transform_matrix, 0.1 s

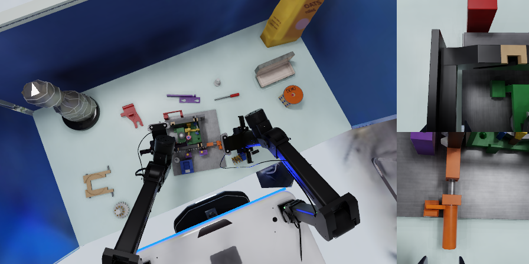R 330 -194 69, 19 43 -88, 97 -21 10, 22. L 437 46 60, 54 -13 -83, -21 -98 1, 22. Camera 284 -35 968, 14 -6 -99, -37 -93 0
right matrix: 0.138 0.973 0.186 0.330 0.878 -0.206 0.431 -0.194 0.458 0.104 -0.883 0.069; gripper: 0.022
left matrix: 0.812 -0.211 0.545 0.437 -0.169 -0.977 -0.126 0.046 0.559 0.010 -0.829 0.060; gripper: 0.022

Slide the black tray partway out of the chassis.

right matrix: 0.137 0.973 0.186 0.330 0.878 -0.207 0.431 -0.194 0.458 0.105 -0.883 0.070; gripper: 0.023
left matrix: 0.813 -0.210 0.543 0.438 -0.170 -0.978 -0.124 0.059 0.557 0.009 -0.831 0.059; gripper: 0.021
